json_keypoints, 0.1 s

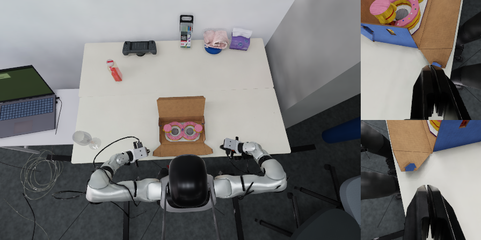R 183 -196 66, 17 68 -72, 97 -26 -1, 0. L 174 183 89, 27 -66 -70, -96 -23 -16, 0. Camera 34 27 1016, 31 -1 -95, -4 -100 0
{"right": {"points": [162.0, -277.1, 152.2, 173.1, -193.4, 66.3, 192.4, -198.5, 66.2]}, "left": {"points": [141.0, 261.7, 173.4, 164.3, 180.8, 87.4, 183.5, 185.5, 90.5]}}

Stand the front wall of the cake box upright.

{"right": {"points": [163.9, -276.8, 153.8, 176.1, -192.2, 69.0, 195.4, -197.3, 69.0]}, "left": {"points": [117.1, 241.4, 173.1, 140.5, 156.9, 88.3, 181.2, 165.0, 102.9]}}
